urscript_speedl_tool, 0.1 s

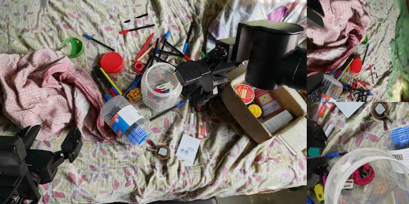R 121 680 249, -28 95 -14, -42 1 91, 16. L -249 582 137, 4 57 82, 100 1 -5, 82. Camera 753, 0 95 32, 100 0 0

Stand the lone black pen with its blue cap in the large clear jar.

speedl(in_tool([0.002, 0.007, 0.030, 0.02, 0.13, -0.05]), a=5) # right
rq_move(203) # right
speedl(in_tool([0.000, 0.000, 0.000, 0.00, 0.00, 0.00]), a=5) # left
rq_move(0) # left
